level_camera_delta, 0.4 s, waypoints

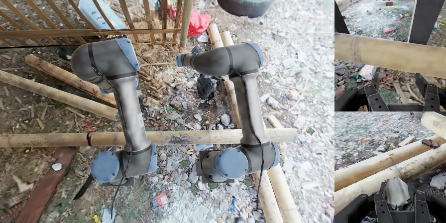R 431 1064 691, 77 54 -33, -40 0 -92, 46. L -172 1090 357, 17 56 -81, -98 0 -21, 68. Camera 1272, 0 93 36, 100 0 0

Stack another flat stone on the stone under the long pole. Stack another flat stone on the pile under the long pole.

R341516449500533500460 L345469467499476499499
